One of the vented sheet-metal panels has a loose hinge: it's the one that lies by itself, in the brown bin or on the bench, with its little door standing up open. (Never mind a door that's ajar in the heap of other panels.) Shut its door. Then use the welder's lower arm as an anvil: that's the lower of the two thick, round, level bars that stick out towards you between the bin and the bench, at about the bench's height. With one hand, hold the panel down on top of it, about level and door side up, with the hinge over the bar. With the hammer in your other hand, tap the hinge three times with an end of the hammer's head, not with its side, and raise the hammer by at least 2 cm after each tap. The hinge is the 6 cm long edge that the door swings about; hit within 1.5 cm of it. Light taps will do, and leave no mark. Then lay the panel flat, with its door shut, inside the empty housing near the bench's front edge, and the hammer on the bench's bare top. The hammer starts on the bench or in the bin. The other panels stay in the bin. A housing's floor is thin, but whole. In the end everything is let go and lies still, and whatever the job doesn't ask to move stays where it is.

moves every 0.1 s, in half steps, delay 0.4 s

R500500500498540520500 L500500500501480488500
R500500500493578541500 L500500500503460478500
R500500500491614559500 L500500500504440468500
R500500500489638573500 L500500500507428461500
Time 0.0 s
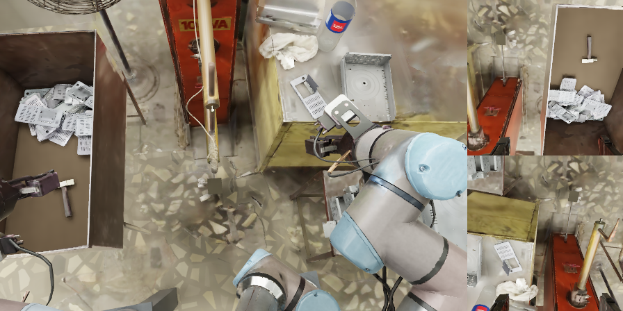C573 R561659311492588546402501481088 L409659285493588547401501483087

R500500500486652579500 L500500500507420459500
R500500500486658583500 L500500500507416457500
R500500500488622563500 L500500500506436466500
R500500500493588545500 L500500500503456476500
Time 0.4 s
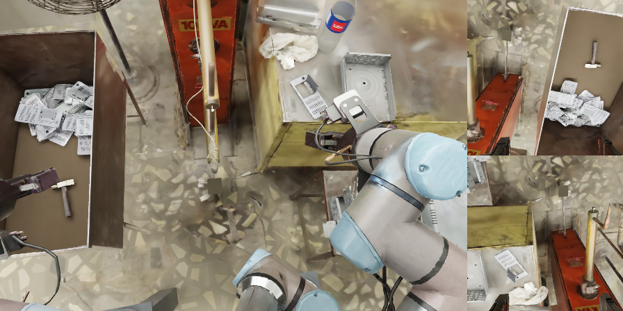C573 R561659311492588546401488507088 L410659285493588547405509470087

R500500500495554528500 L500500500502476486500
R500500500498528514500 L500500500501488492500
R500500500499514506500 L500498500500494496500
R500500500500506504500 L500498500
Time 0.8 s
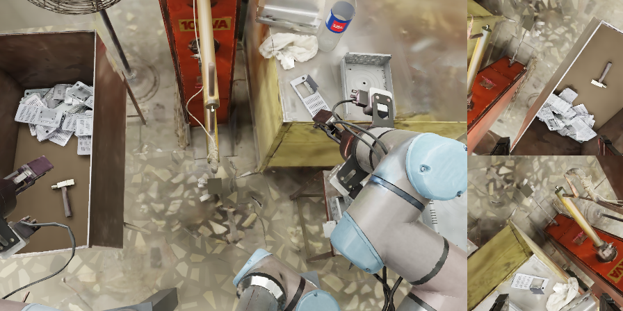C573 R561659311492589546434461564088 L410659285493588547424526441087

R502502502
R508504513500506504500
R519508528497510508500
R532514548495518511500
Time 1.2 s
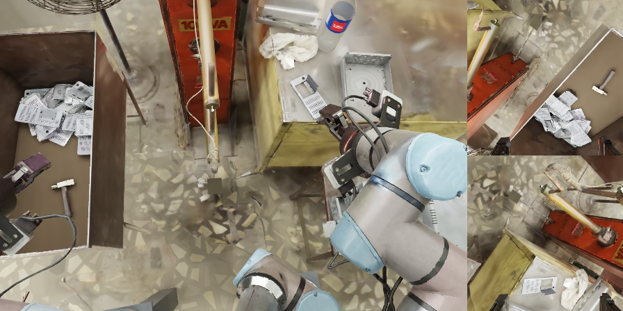C573 R561659311493588546445458572088 L410659285493588547428528437087

R546522570492526515500
R557530592492536519500
R569544609489542523500
R577558628487550525500
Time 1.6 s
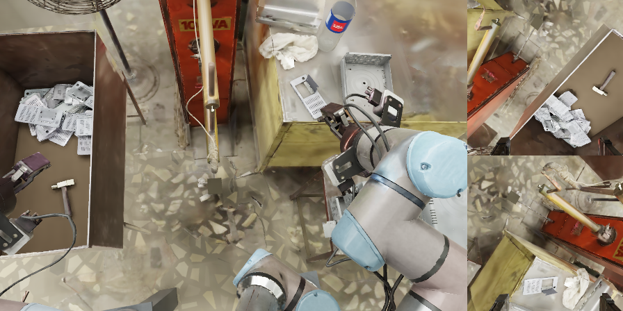C573 R562660312492589545448457574088 L410659285493588547428529437087

R585576643484556528500
R590594656484562530500
R593614664482568532500
R592636672482572532500
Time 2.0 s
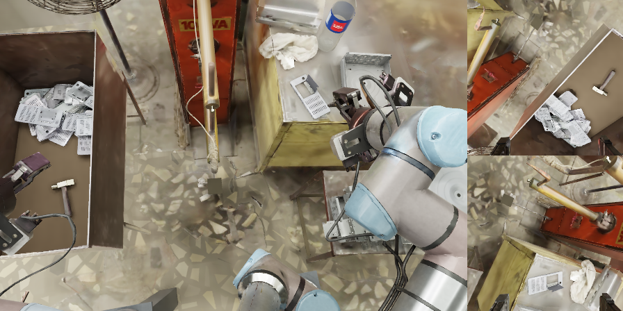C573 R569664324491590543464457583088 L410659285493588547428528437087

R590658674480574534500
R586678674480576532500
R563644632483558524500
R559658628483560524500
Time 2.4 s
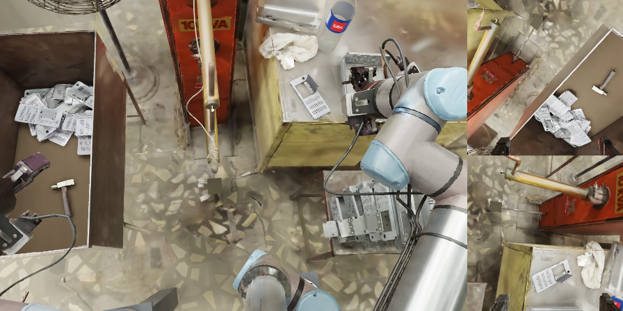C573 R578674340491591540489459591088 L410659285493588547428528437087

R554672623483562524500
R551698627481566526500
R547722627481570526500
R535676597485554520500
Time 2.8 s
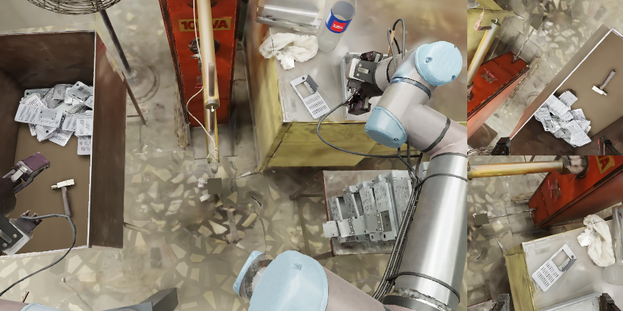C573 R589695361490593535525469592088 L410659285493588547428528437087

R528684588484554518500
R523690579484554516500
R517702575484556518500
R514710568484558516500
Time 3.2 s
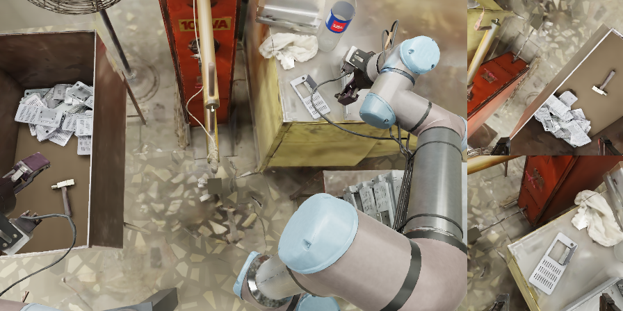C573 R595718376489595530552480583088 L410659285493588547428528437087

R509704559484554516500
R504688547486550514500
R502664536489542511500
R499634526491534509500
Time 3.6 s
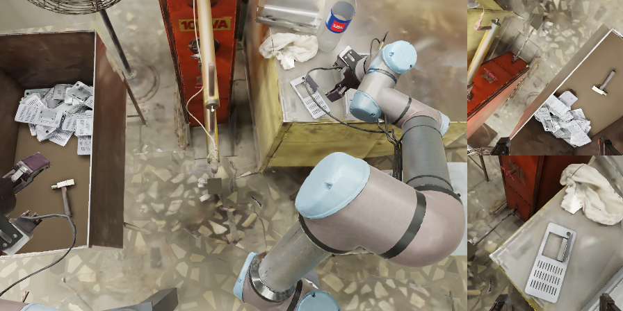C573 R598737384488596527569488571088 L410659285493588547428528437087

R498598518493524505500
R499562512496514503500
R499536506498508502500
R500520504
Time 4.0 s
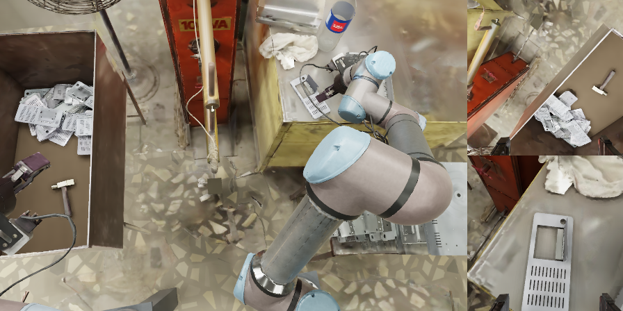C573 R598762391488596524584498553088 L410659285493588547428528437087

R500510502
R500506502
hold
hold
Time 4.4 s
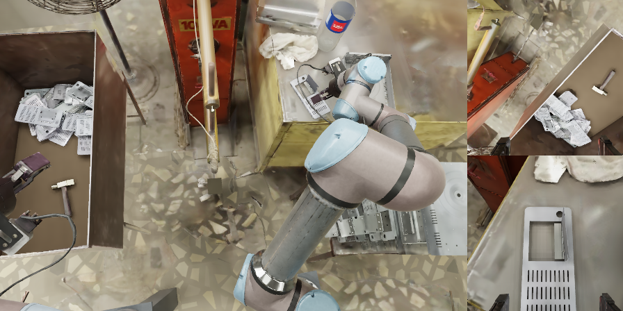C573 R598769392488597523588500548088 L410659285493588547428528437087

hold
hold
hold
hold
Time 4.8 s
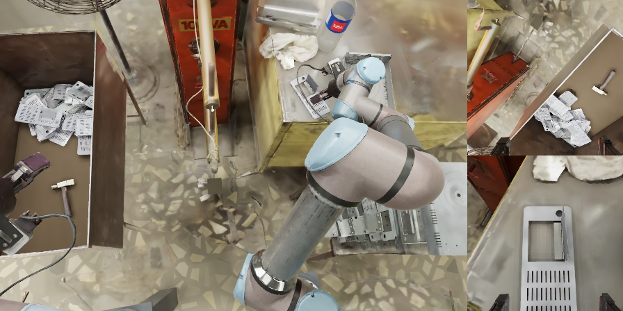C573 R598770392488597523588500547088 L410659285493588547428528437087

L498504504498496498500
L490516515495486491500
L478536532490468483500
L462560550483448472500
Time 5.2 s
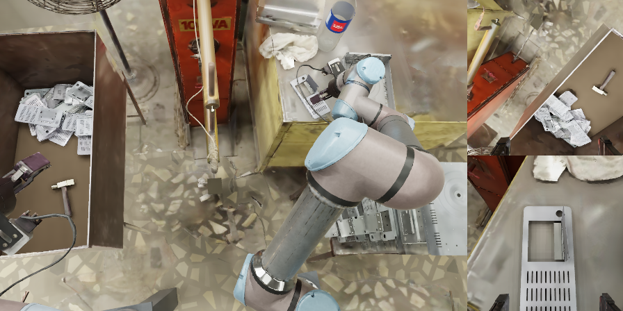C573 R598770392488597523588500548088 L410659285493588547428528437087

L442584567478426461500
L418614579474406451500
L393640584469388442500
L367666583467374436500
L344688574464364431500
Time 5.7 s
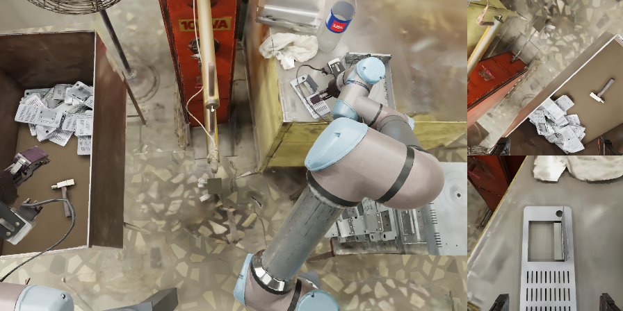C573 R598770392488597523588500548088 L407663288494590543437530428087

L373650553472394446500
L360660540472390446500
L354668523472388446500
L342682511470382444500
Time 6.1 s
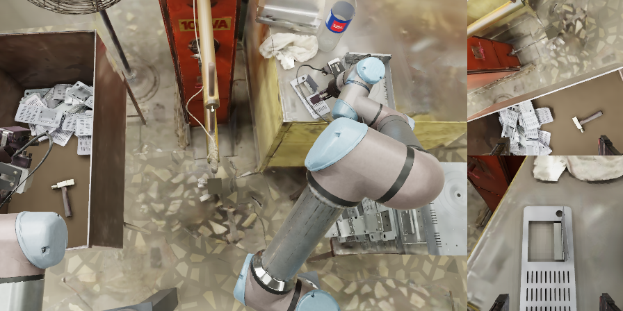C573 R598770392488597523588500548088 L394681299501596528489528405087

L339688497471380442500
L349678486472390446500
L372654478477406455500
L404616478482430466500
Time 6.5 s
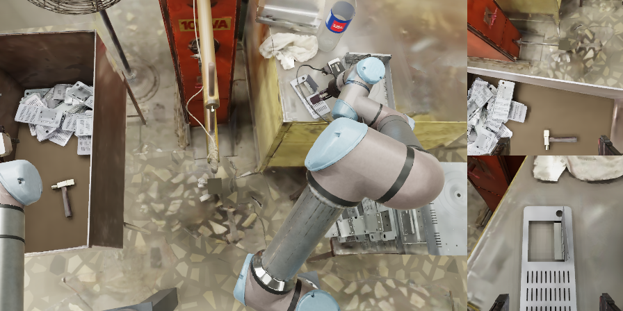C573 R598770392488597523588500548088 L377701303512597519538513409087

L437576484488454478500
L463544489493472487500
L480522496497486494500
L490510499498492498500
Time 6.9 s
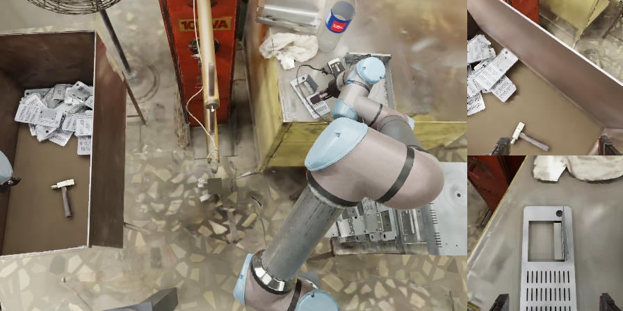C573 R598770392488597523588500548088 L360721302525595517574492434087

L494506499
L496502500
hold
L496510503
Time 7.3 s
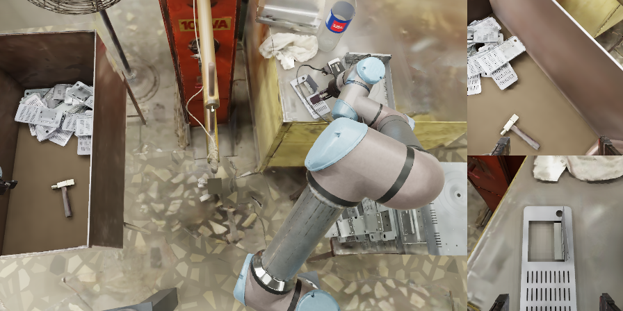C573 R598770392488597523588500548088 L356726301528594517581486443087

L490534513496492500500
L481574528494484501500
L469620543490472503500
L461670554485460504500
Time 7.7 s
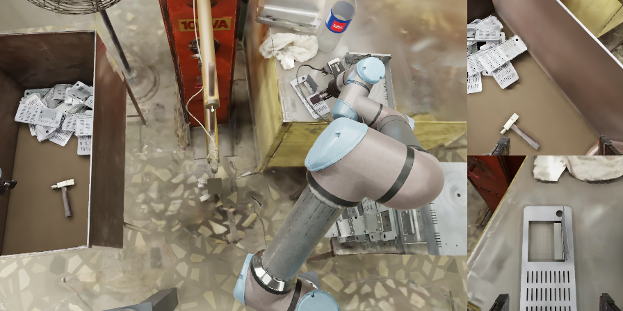C573 R598770392488597523588500548088 L355727301528594517581486444087

L459716559481448506500
L461754556479438506500
L473706541483450504500
L478724534483446506500
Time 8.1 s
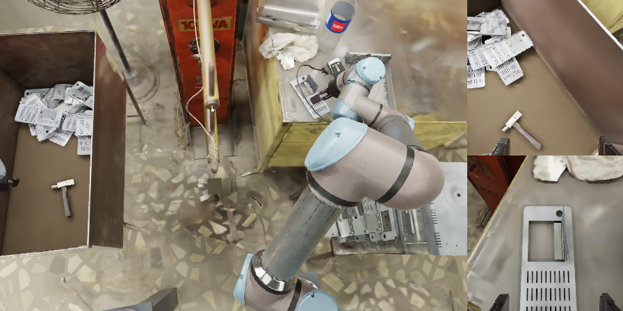C573 R598770392488597523588500548088 L352737304526595517586485451087

L485740522483442506500
L491766511483434508500
L496714503487448507500
L503718492489444507500
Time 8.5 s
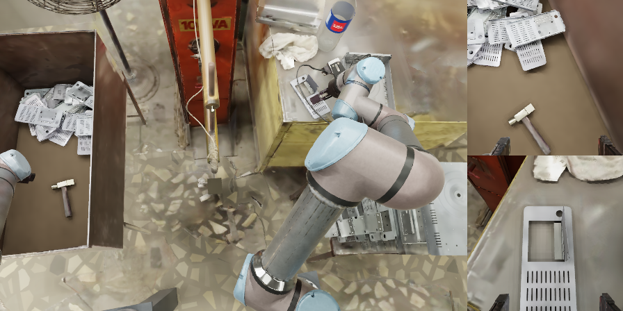C573 R598770392488597523588500548088 L348761310521597515594484471087

L509714479489446507500
L514714469491444509500
L518704464491446509500
L519674462493452507500
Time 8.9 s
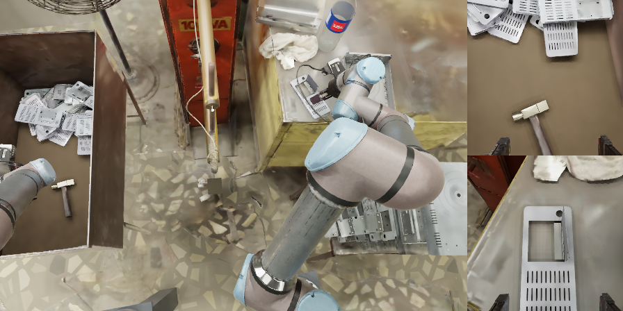C573 R598770392488597523588500548088 L346792312514598513599486499087

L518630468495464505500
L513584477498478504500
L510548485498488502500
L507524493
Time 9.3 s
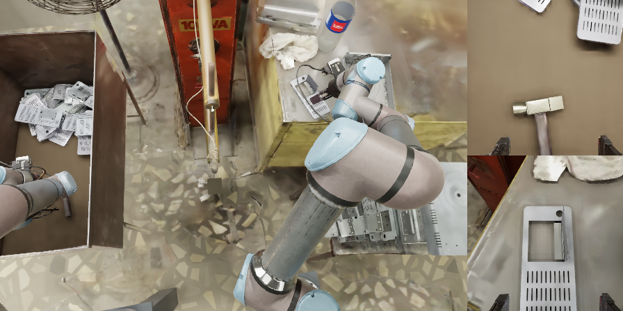C573 R598770392488597523588500548088 L347817309508599511597490522087

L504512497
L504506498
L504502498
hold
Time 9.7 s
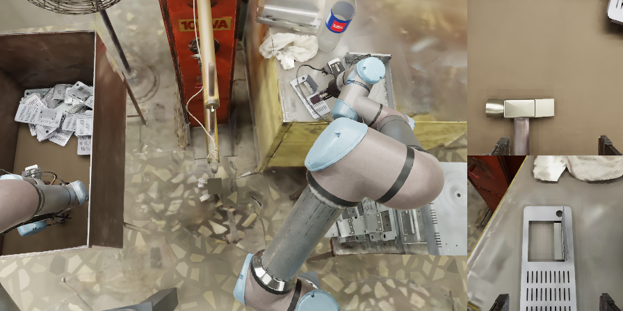C573 R598770392488597523588500548088 L348827306505599511595491531087

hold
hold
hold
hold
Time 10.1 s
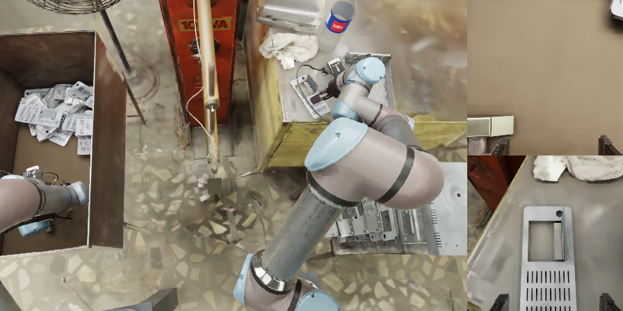C573 R598770392488597523588500548088 L348828306505599511594491532087

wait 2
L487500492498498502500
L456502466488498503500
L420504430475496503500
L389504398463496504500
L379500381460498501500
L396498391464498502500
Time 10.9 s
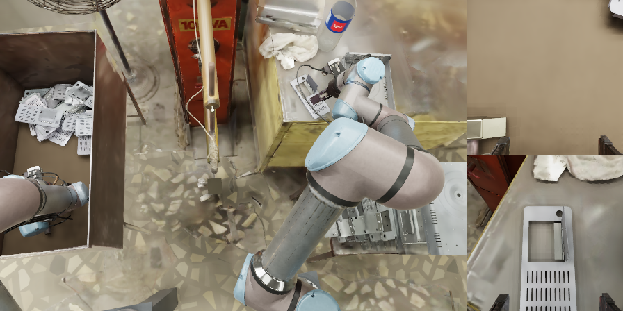C573 R598770392488597523588500548088 L348828305505599510594492532087

L425496418474500499500
L454496448484500500500
L475496473492500499500
L487498488
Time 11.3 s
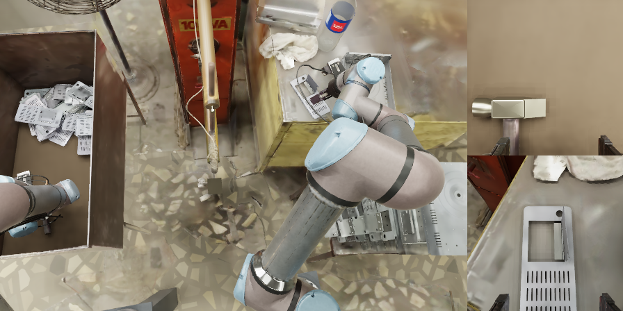C573 R598770392488597523588500548088 L336828294504600495594498534087

L493498495
L496498500
L496498500
hold
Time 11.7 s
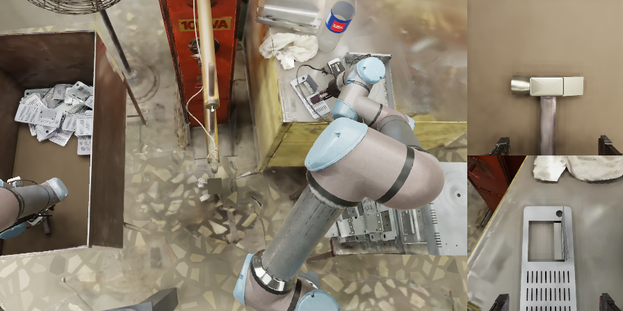C573 R598770392488597523588500548088 L331828288504599489594500534087

hold
hold
hold
hold
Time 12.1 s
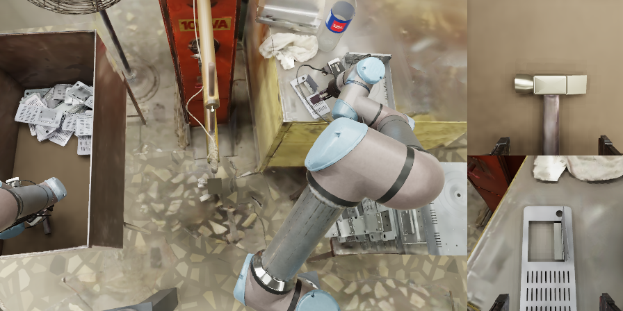C573 R598770392488597523588500548088 L330828287505599488594500534087

R495506509 L502510500500498500465
R488512517 L502518498500496500465
R486514518 L502520498500496500465
R481520524 L504530497
R479522528 L505532495500496500480
R481520526 L505530495500496500495
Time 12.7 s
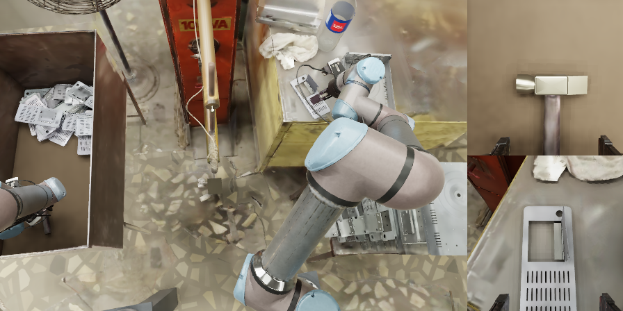C573 R598770393488597523588500548088 L330828287504599489594500534087

R481520528 L504536497500496500491
R479522528 L502540496498498500491
R481520526 L502540498498498500491
R479522528 L502536498
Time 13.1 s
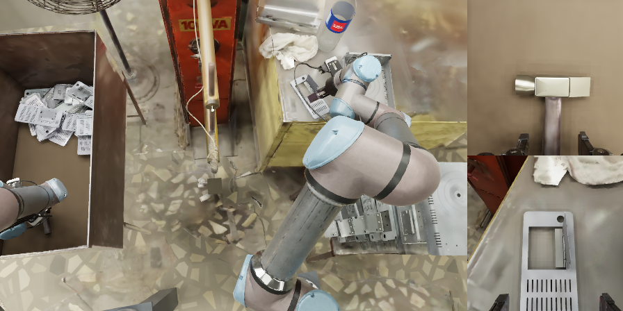C573 R596772395488597523588500548088 L330831287504599489593500535052

R478524530500498500500 L502532498498500500495
R481522526 L502524498
R479522528 L502516498
R478524530 L502512498
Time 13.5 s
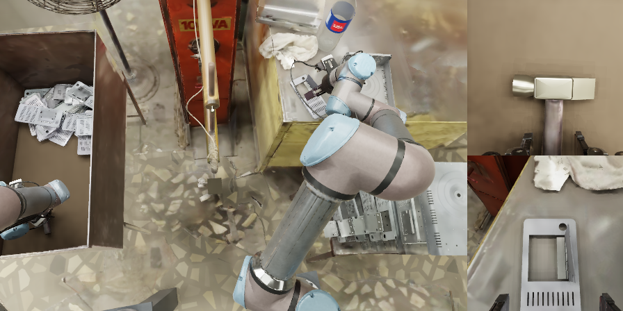C573 R594774399488597523588500548088 L330835287504599489593500537043

R481520526 L502508498
R474520513 L502506498500500500460
R470520500 L502506498500500500460
R470518494 L504504498500500500460
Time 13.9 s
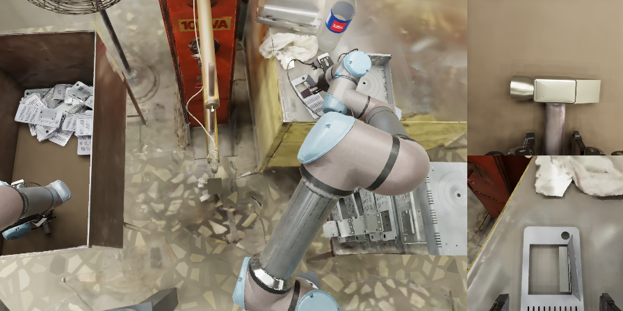C573 R591777402488597523587500548088 L330837287504599488593500537040

R465518486 L504504498
R464520482 L502502498500500500474
R466518482 L502502498500500500478
R464516480 L502502496500500500478
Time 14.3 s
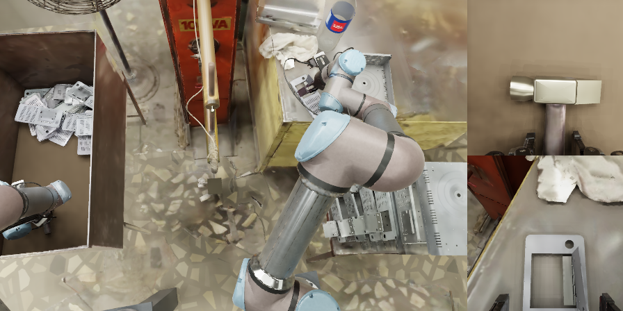C573 R588779404488597523587499549088 L330838287504599489593500537026

R462516479 L502502496500500498478
R466512482 L502502496
R472518484 L502498496
R479524489 L502496496
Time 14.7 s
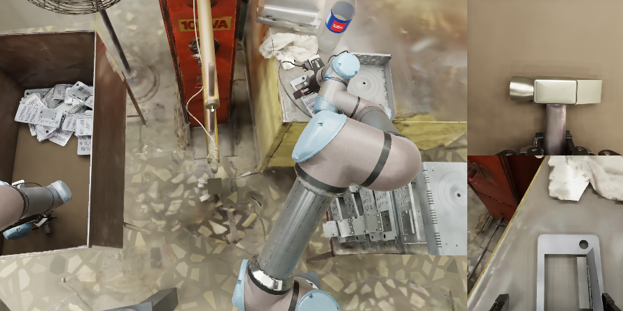C573 R585781401488597523587500549088 L330838287504599489593500536022

R485524492 L502494496
R489530495 L502486498
R489534493 L502480498
R491534495 L500472500
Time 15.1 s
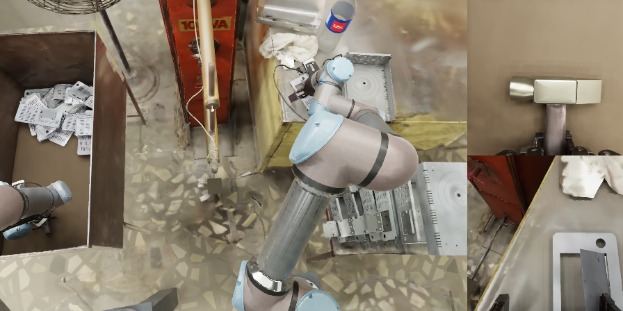C573 R581783399488597523587500549088 L330838287504599489593500536022

R493530495 L498472502
R495522495 L498472502
R496516498 L498472502
R496510498 L498474502
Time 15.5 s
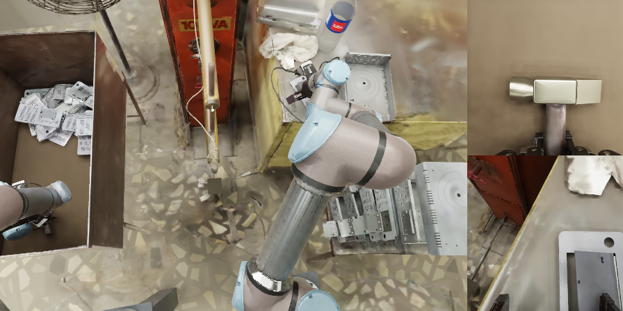C573 R580786399488597523587499549088 L331837286505599488593500536022

R496508498 L498474502
R496506498 L498476502
R496506498 L498480502
R496506498 L498484502
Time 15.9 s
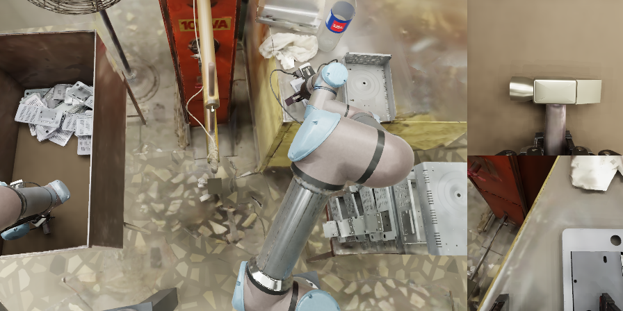C573 R579788399488597523587499549088 L331834287505599488593500536022

R498504498 L498488502
R498502496 L498492502
R498498496 L498494500
R500496496
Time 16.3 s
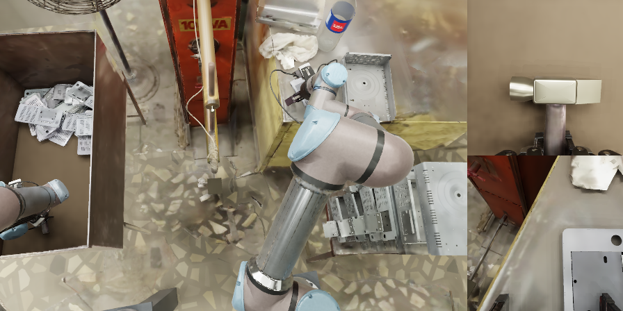C573 R579788399488597523587499548088 L331832287505599488593500536022

R500494496
R500492496
R500490496
R502490496
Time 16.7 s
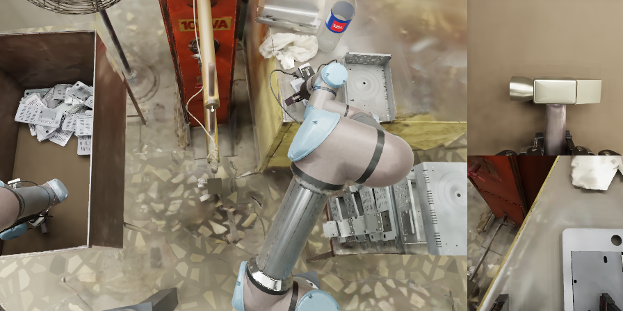C573 R579788399488597523587499548088 L330831287505599489593500536022

R502488498
R504486498
R504486498
R504486498
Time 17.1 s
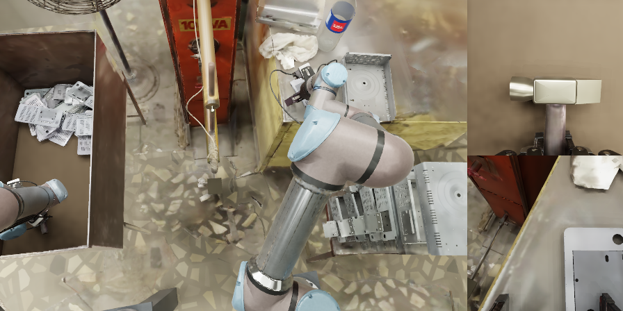C573 R579788398488597523587500549088 L330831287505599489593500536022

R504486500
R504486500
R506486501
R506486501
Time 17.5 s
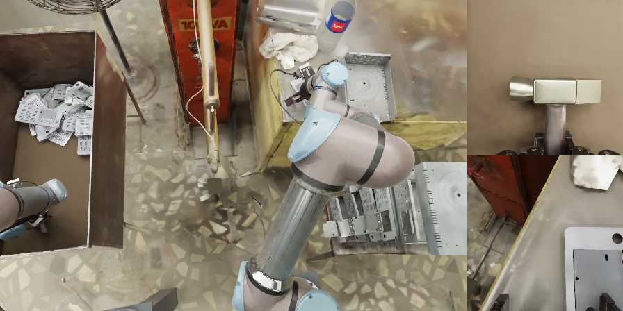C573 R579787398488597522587500549088 L330831287505599489593500536022

R504488500
R504490500
R502492500
R502494500
